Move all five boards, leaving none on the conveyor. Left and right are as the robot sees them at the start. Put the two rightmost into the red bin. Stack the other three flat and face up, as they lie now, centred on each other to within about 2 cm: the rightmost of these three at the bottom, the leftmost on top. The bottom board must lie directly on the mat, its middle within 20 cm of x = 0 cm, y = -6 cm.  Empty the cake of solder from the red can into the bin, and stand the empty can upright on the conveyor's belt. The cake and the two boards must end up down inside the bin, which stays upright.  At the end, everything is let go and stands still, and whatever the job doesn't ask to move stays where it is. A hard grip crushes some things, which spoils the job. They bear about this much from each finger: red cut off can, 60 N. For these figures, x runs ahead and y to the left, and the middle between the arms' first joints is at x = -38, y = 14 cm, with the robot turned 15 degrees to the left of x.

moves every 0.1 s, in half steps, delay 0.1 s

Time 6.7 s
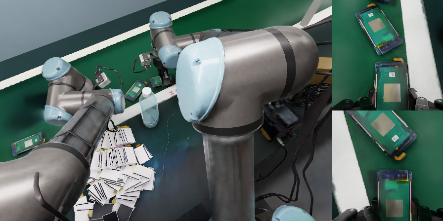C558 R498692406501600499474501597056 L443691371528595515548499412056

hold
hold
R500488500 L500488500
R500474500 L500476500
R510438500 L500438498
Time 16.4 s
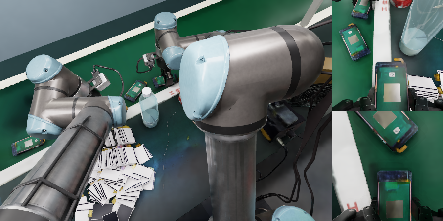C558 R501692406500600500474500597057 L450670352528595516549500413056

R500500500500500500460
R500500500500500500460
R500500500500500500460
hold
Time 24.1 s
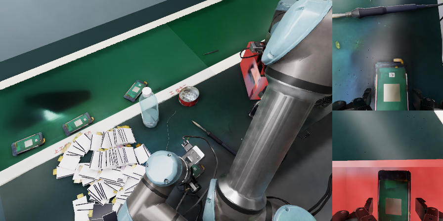C558 R608689404500598478500522598072 L519691300526595518558499419068

R500430500
R500396502
R500354502
R500322502
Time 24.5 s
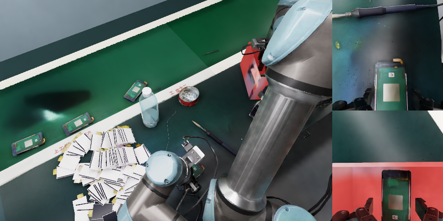C558 R608682404500598478500522598072 L519690300526595518558499419067

R492302500 L500486500
R484290498 L500474502
R434334493504490501500 L495438505
R386382489506480501500 L490404510
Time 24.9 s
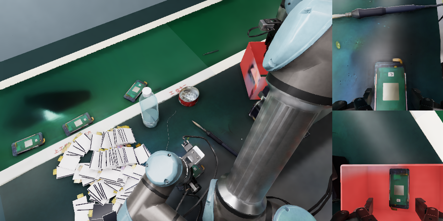C558 R607660404500598478500522598072 L519689299526595518558499419067

R341442487507470504500 L454386531
R313486484507462504500 L421378550
R297520481507458504500 L383396572500502498500
R291536481507456504500 L357414587
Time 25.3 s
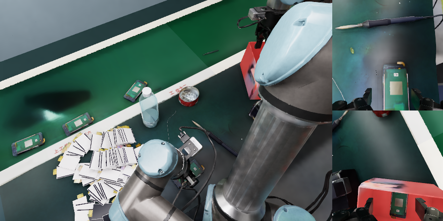C558 R591650402501598480489520598072 L514677302526595518558499419067

R287544481509454504500 L337434596
R287548481509454506500 L328450600502504498500
R286550478509454506500 L319462601
R286550478509454506500 L315472600
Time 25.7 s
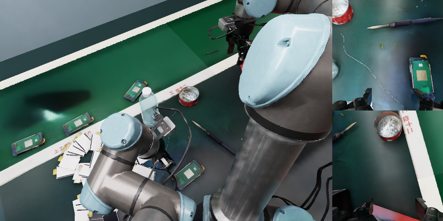C558 R565655401503599484471516594072 L496669313527595518558499418067

R286550478509454506500 L310482596
R284550478509454504500 L309490594
R283552480509454504500 L305500591500502500500
R284554478507454504500 L304508587
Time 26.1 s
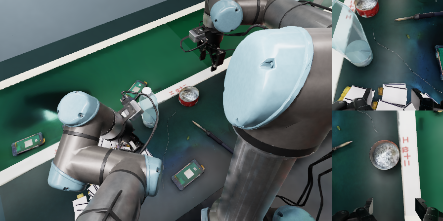C558 R540660398503599489453511588072 L474666325527595518557500418067

R284554478507454506500 L303520583
R284556478507454506500 L302526578500504500500
R283554480507454506500 L301536574
R285554482509454506500 L302544570
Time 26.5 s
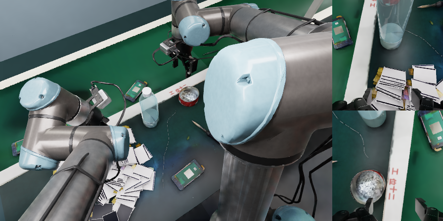C558 R514667396503600493437508577072 L451668335527595518556500417067

R287552481509456504500 L303550566
R289552481509456504500 L306554561
R309546482507460504500 L326550555500502500500
R327542484507464504500 L344546547
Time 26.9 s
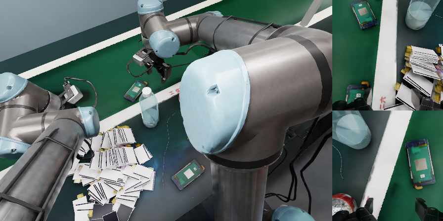C558 R489673394502600497424504565072 L427673343527595517555499417067

R366534486505472503500 L379538536
R398526489503480503500 L407528528
R434518493502486502500 L441520517
R462512497500492502500 L465512510
